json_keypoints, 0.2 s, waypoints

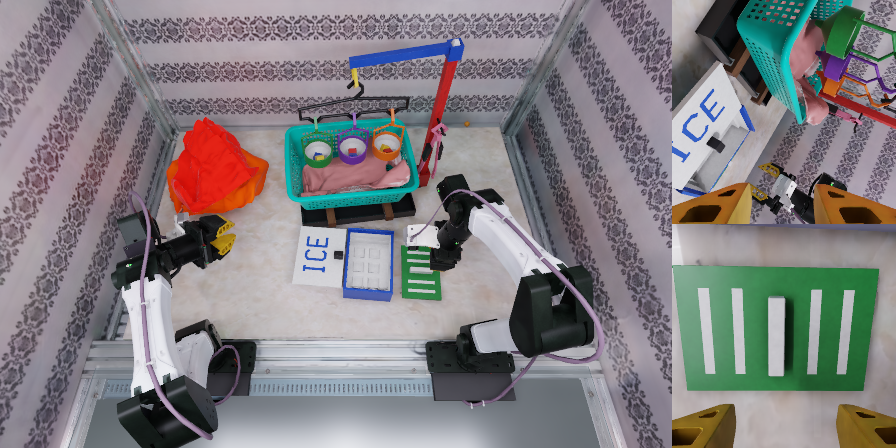R 226 -231 107, 3 17 -99, 100 -6 2, 43. L 227 242 233, 62 -68 -39, 48 -6 88, 26. Camera -164 -4 945, 50 2 -87, 0 -100 -2
{"right": {"points": [222.8, -251.3, 224.9, 195.0, -229.0, 106.1, 257.6, -233.0, 107.2]}, "left": {"points": [152.6, 323.0, 279.8, 238.5, 240.2, 253.6, 216.4, 243.0, 213.0]}}

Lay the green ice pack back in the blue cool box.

{"right": {"points": [219.8, -252.2, 225.8, 190.9, -229.8, 107.4, 252.9, -233.9, 107.8]}, "left": {"points": [152.6, 323.0, 279.8, 238.3, 240.1, 253.3, 216.5, 242.9, 213.3]}}
